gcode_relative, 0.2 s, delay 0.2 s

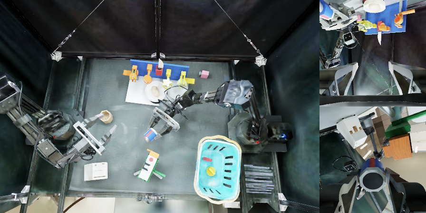R -37 13 131, -74 67 6, -61 -71 34, 42. L -16 183 272, 74 -64 -21, 66 76 1, 61. Camera -192 -20 1043, 30 0 -95, 3 -100 1

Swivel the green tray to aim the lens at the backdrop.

T1 G91 G1 X-6.3 Y-2.5 Z-2.4 A3.8 B-3.5 C3.6 S0.0
T2 G91 G1 X-52.1 Y-24.5 Z-12.1 A6.0 B8.0 C3.2 S61.6
